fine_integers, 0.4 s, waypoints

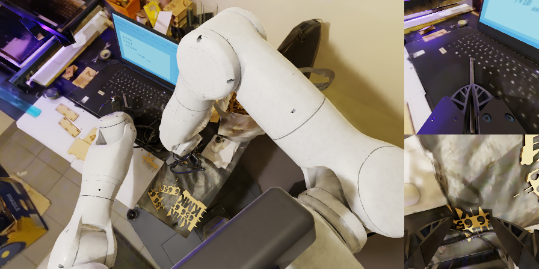R 313 -59 12, 0 0 -100, -8 100 0, 74. L 587 27 32, 61 -20 -77, -32 -95 0, 7. Camera 113 7 848, 26 -19 -95, -59 -81 0
31341,-5880,1216,-1226,31383,-13,7414,58681,2731,3156,28160,-4606,10261,714

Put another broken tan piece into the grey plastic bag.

30203,-5279,1599,-1231,31382,-23,5932,58679,2734,3152,28170,-4620,10245,3170
